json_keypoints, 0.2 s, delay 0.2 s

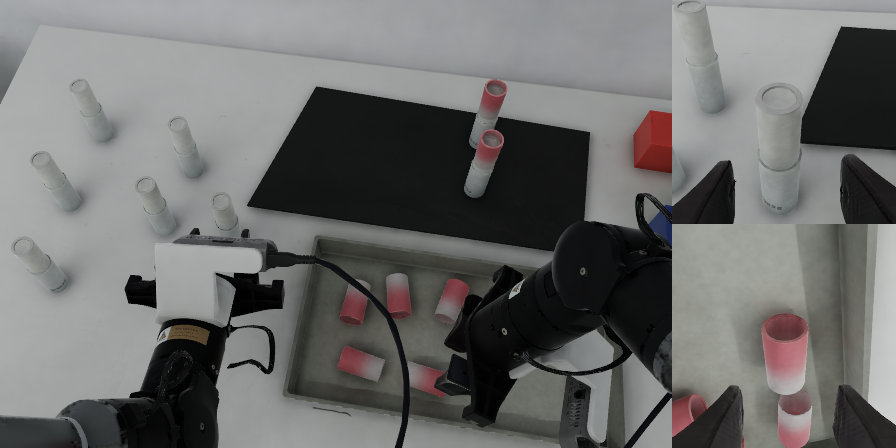R 286 -92 72, -7 34 -94, -98 16 13, 38. L 365 154 80, 92 10 -39, 12 -99 2, 44. Camera 91 -12 681, 47 8 -88, 17 -99 0
{"right": {"points": [295.3, -132.1, 184.3, 314.6, -96.1, 67.9, 258.1, -87.1, 75.6]}, "left": {"points": [254.9, 141.4, 126.7, 368.6, 122.1, 80.5, 360.8, 185.8, 79.4]}}

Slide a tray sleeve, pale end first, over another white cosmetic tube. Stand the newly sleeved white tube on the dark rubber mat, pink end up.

{"right": {"points": [295.4, -131.9, 184.2, 314.9, -96.0, 67.6, 257.7, -86.9, 75.5]}, "left": {"points": [254.8, 142.1, 122.4, 368.3, 123.3, 75.8, 360.8, 186.8, 75.8]}}
